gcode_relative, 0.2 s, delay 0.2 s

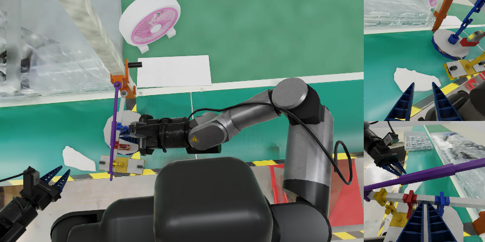R 260 178 184, 7 90 -42, 100 -7 0, 5. L 170 403 91, 68 -51 -53, -42 -86 28, 31. Camera 129 3 1147, 17 -1 -99, -8 -100 0

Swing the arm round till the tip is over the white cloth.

T1 G91 G1 X2.6 Y10.1 Z0.0 A0.3 B-0.1 C-1.6 S4.2
T2 G91 G1 X0.0 Y0.0 Z0.0 A0.0 B0.0 C0.0 S31.8
